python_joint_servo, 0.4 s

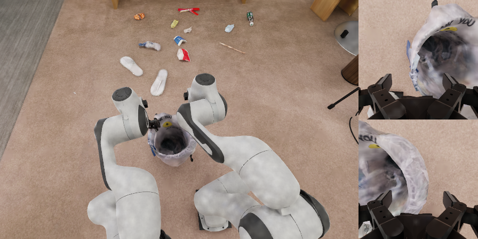R joints 23 -39 -9 -150 -2 112 -36, 335 -124 340, 0 7 -100, 14 -99 -7, 85. L joints 23 -54 -30 -153 -30 102 -42, 302 108 339, 2 -10 -99, 12 -99 10, 85. Camera -95 -31 1181, 47 -2 -88, -7 -100 -1
right.servo_j([0.404, -0.687, -0.161, -2.612, -0.041, 1.948, -0.636])
right.gripper.move(0.085)
left.servo_j([0.397, -0.936, -0.522, -2.669, -0.531, 1.779, -0.731])
left.gripper.move(0.085)

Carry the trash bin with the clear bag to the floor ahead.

right.servo_j([0.405, -0.717, -0.152, -2.601, -0.036, 1.902, -0.623])
left.servo_j([0.403, -0.970, -0.514, -2.650, -0.490, 1.729, -0.747])
